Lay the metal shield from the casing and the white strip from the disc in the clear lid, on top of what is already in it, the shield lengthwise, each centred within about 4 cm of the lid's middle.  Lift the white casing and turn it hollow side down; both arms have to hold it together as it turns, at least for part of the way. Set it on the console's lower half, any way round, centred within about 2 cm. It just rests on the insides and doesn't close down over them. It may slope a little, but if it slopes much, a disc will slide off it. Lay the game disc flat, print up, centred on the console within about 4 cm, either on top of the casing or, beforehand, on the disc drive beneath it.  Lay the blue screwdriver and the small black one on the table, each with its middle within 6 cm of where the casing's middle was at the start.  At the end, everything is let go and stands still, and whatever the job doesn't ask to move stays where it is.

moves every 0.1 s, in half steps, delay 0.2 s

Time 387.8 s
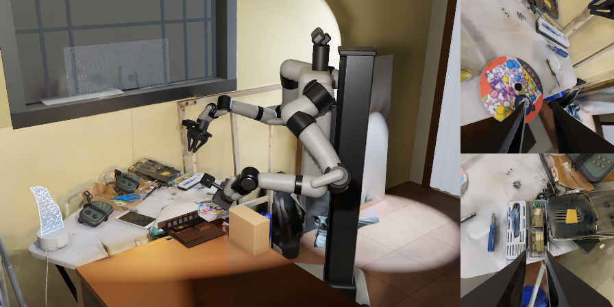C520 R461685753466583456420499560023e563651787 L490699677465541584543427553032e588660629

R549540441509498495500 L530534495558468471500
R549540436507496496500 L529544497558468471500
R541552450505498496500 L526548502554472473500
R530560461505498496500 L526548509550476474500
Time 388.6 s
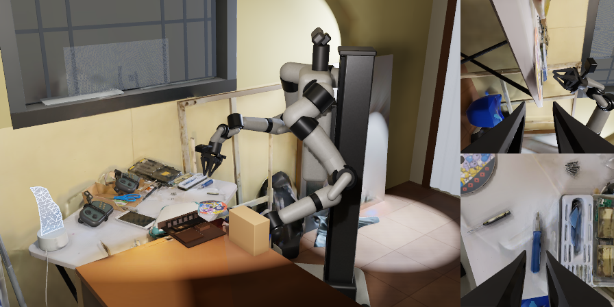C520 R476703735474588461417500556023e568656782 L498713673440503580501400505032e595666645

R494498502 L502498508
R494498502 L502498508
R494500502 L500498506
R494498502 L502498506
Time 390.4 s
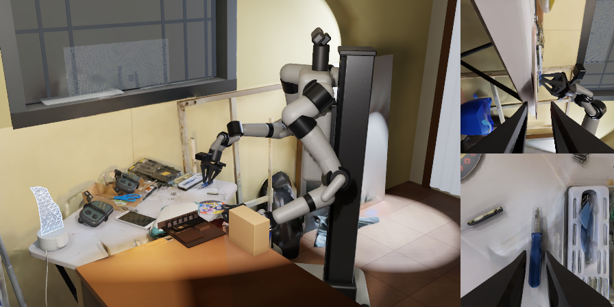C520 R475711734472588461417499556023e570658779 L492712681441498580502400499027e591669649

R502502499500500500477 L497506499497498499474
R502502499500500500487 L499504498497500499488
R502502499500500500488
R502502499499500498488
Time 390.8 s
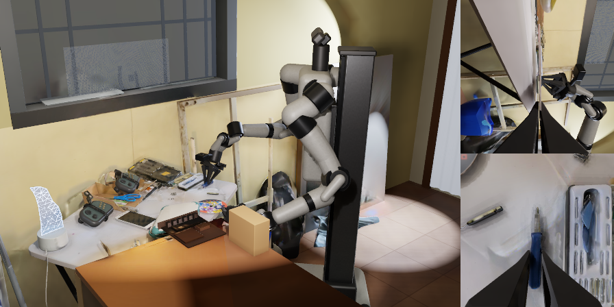C520 R475711734472588461418499557014e570659779 L492713681440499580501400500001e591669650

hold
R502494499 L499494498
R500486500 L499484498
R502468499 L501466502
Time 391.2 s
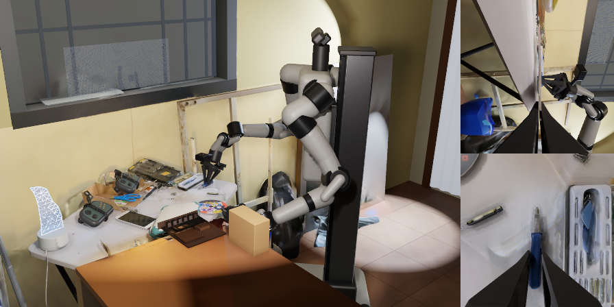C520 R475711734472588461418499557014e570658780 L492713681440500580501400501001e591669650

R502454499 L501452502
R499456498 L505462503
R503472495 L504472501
R508490493 L504486501
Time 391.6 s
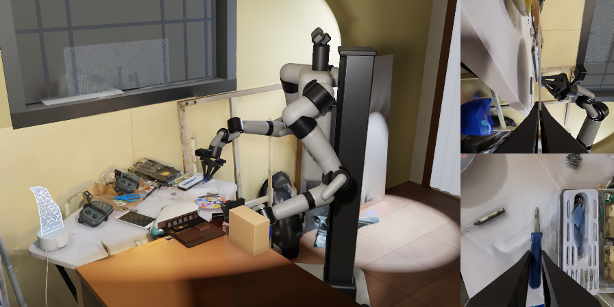C520 R474704735471588462418498558014e569657781 L491706681441500580502400502001e592669651

R506496494 L502492499
R507498496 L504498501
R506498494 L504498501
R506498494 L504496501
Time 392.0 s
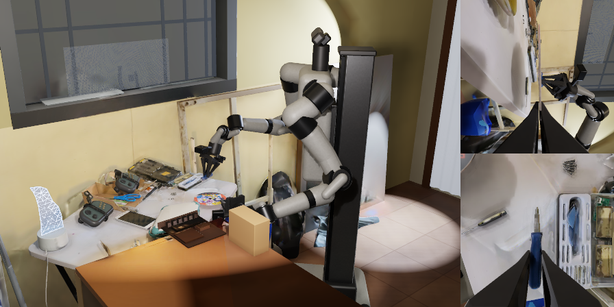C520 R475703735472588462418498557014e568656782 L492705681440501580501400502001e593669652

R506498494 L504498499
R503498497
hold
hold
hold
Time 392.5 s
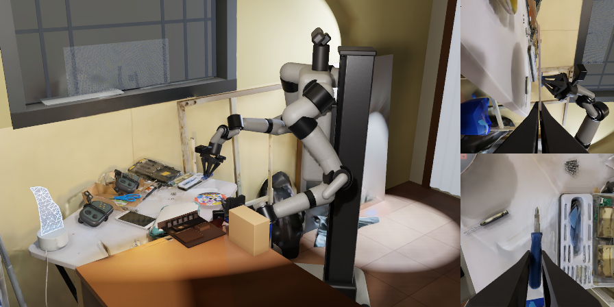C520 R475703735473588462418500557014e568656782 L492704681441500580501400501001e593669652

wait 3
L498496501501498502500e502500499
L489488499497496505500e508496491
L479476498493492511500e512492477
L471466501490488514500e516486466
L472456505492484513500e522482457
L474456504495482510500e522478451
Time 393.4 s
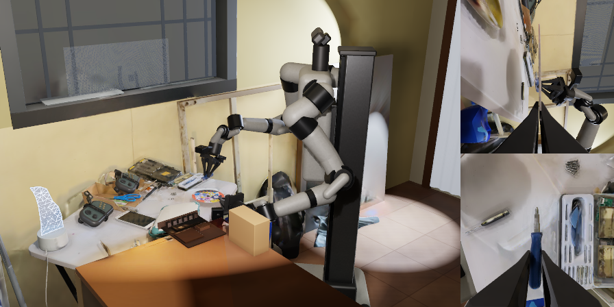C520 R475703735473588462418500557014e568656782 L488699680436498577508400504001e595667648

L476456503497480505500e519474448
L480460504501478497500e517472448
L489468504506478492500e516472451
L497482503507480487500e512472457
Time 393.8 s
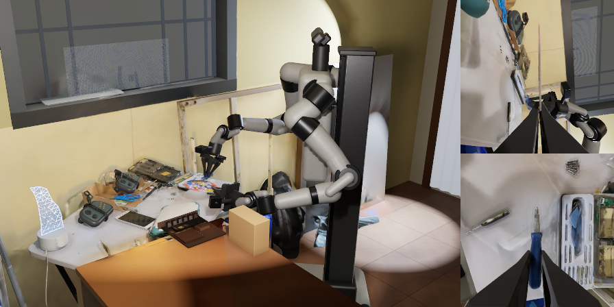C520 R475703735473588462418500557014e568656782 L483690680426495567512401506001e599664641

L500494500506484486500e509476462
L503500501506488486500e504482472
L503504501503492489500e503488482
L503502503500496494500e501494491
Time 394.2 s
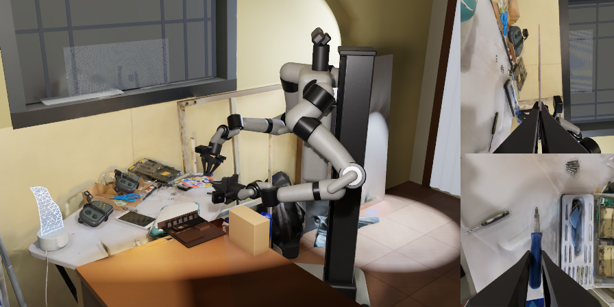C520 R475703735473588462418500557014e568656782 L481685680417497556504400501001e601659633

L501504502
hold
hold
hold
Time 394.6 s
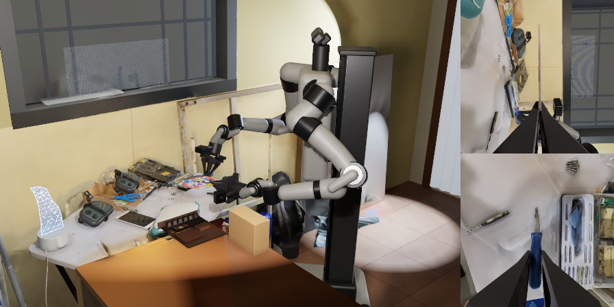C520 R475703735473588462418500557014e568656782 L482685681416499555501400500001e601658631

hold
hold
hold
hold
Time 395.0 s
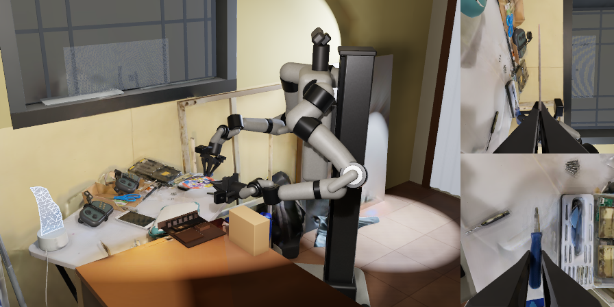C520 R475703735473588462418500557014e568656782 L482686681416500554501400500001e601658631

hold
R504500486 L495500491500498500500
R508500472500498500490 L490500480499494498500
R517500440501494502490 L476502451498484492500
R517496421501494504490 L464500425495478489500
R521492401499492504490 L452496402493470485500
R520490402502494506490 L444496390495466483500
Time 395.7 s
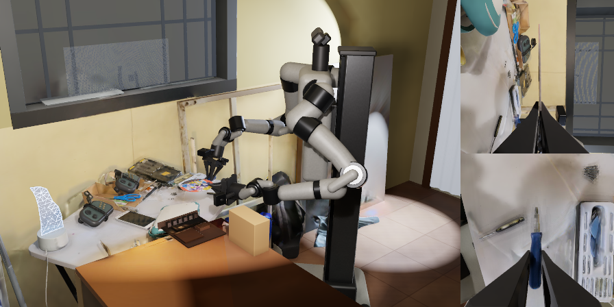C520 R481704723477589460415502553014e567657779 L478687673412506547495400502001e601658631

R520494402502494506490 L444494388495466485500e477522526
R520498402501492504490 L446496395495468485500e470524526
R510522438 L460500420498474488500
R497540471 L469500441498482494500
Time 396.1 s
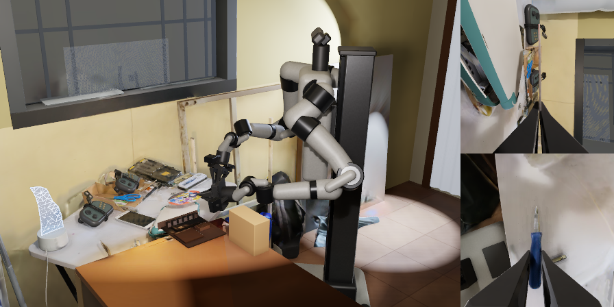C520 R487703702479588458412501547014e565659772 L468688652405520526481402504001e597660633

R491542499 L483512466499490498500
R496536501 L491524478499494498500
R489514504 L495524489
R485502505 L497520497
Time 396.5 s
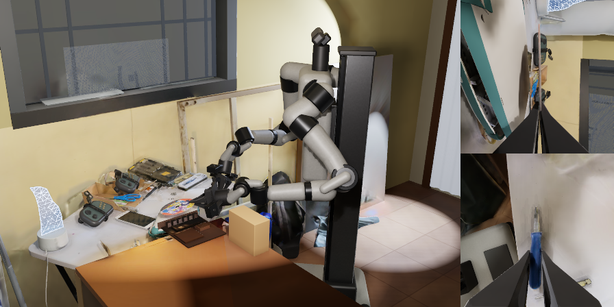C520 R489710698480589458411501546014e565661767 L464690644405524518476403503001e594662635

R489500505 L497508499e498508513
R489500505 Le500506513
R489500505
R489500505
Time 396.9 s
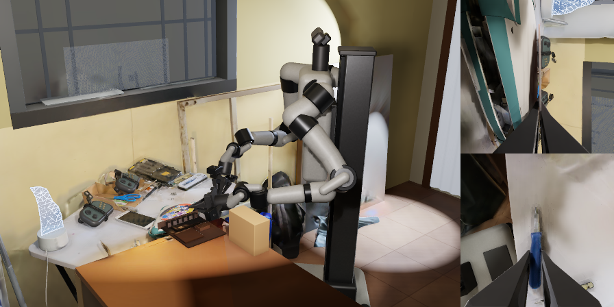C520 R488710698479588458411501547014e565662767 L464693643404523517477403503001e593663635

R492502502
R496502501
hold
hold
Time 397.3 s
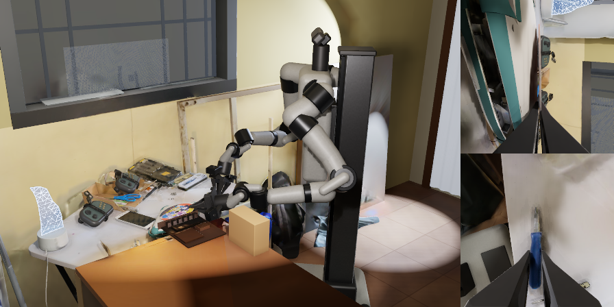C520 R487711698477588459412500547014e565662766 L464693644404523517477403503001e593663636

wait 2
R500500500500500500515 L499498498500500500514
R500500500500500500515 L499498498500498500511
R500500500500500500513 L500498500500500500508
hold
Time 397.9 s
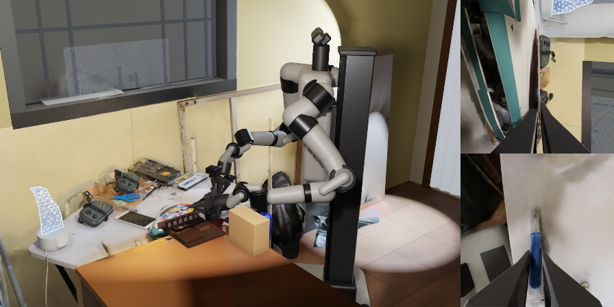C520 R487711699477588459412499547025e565662766 L464693643404523517477403503011e593663636

hold
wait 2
R500484500496500501500 L516498497
R500468500493500504500 L530492495
R496446520489488504500 L562482491
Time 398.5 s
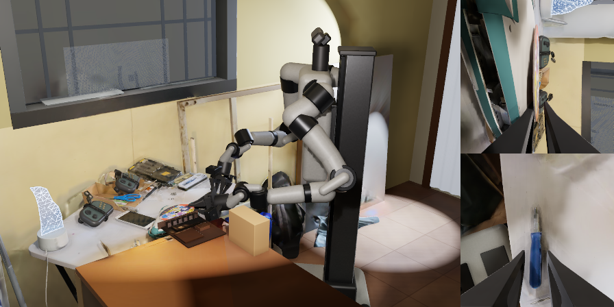C520 R487710699477588458412499547027e566661768 L464692643404523517477403503011e596662636

R492440540488478502500 L585476490
R483452572496468501500 L571476492e567492540
R478462582500460500500 L544480501e540504546
R487478567501466497500 L516482499
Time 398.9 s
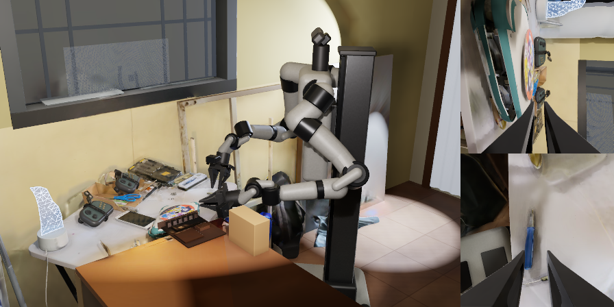C520 R485701704478584450408499539027e566659774 L475688641404523517477403504011e604660638

R492484547501478497500 L504490499
R505496515499488496500
R509502503499496496500 Le499508517
R506502500 Le499508517
